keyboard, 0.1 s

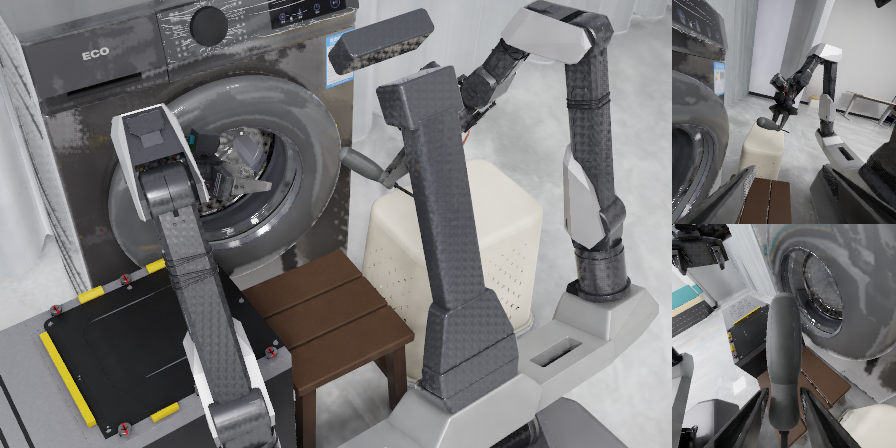R 94 920 1132, -71 67 -23, 1 33 94, 25. L -127 811 995, 84 38 38, 49 -24 -84, 58. Camera 1467, 0 67 74, 100 0 0

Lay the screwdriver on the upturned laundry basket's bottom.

R> d17 f6 w13 e4 l3 x25 L> x1
